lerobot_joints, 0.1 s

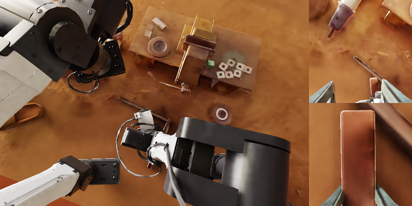R joints 72 115 34 7 19 51, 146 32 9, 40 14 -91, 31 -95 -1, 30. L joints -29 80 77 -69 -16 -41, 281 128 306, 39 11 -92, 25 -97 -1, 49. Camera 82 11 650, 27 -2 -96, -4 -100 1
{"right_j1.pos": 71.8, "right_j2.pos": 115.4, "right_j3.pos": 34.3, "right_j4.pos": 7.0, "right_j5.pos": 19.3, "right_j6.pos": 51.0, "right_grip.pos": 30, "left_j1.pos": -29.0, "left_j2.pos": 80.4, "left_j3.pos": 76.6, "left_j4.pos": -68.9, "left_j5.pos": -16.5, "left_j6.pos": -41.4, "left_grip.pos": 50}

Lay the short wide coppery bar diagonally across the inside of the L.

{"right_j1.pos": 71.3, "right_j2.pos": 114.5, "right_j3.pos": 33.5, "right_j4.pos": 7.3, "right_j5.pos": 19.2, "right_j6.pos": 50.1, "right_grip.pos": 0, "left_j1.pos": -29.0, "left_j2.pos": 80.4, "left_j3.pos": 76.6, "left_j4.pos": -68.9, "left_j5.pos": -16.5, "left_j6.pos": -41.4, "left_grip.pos": 51}
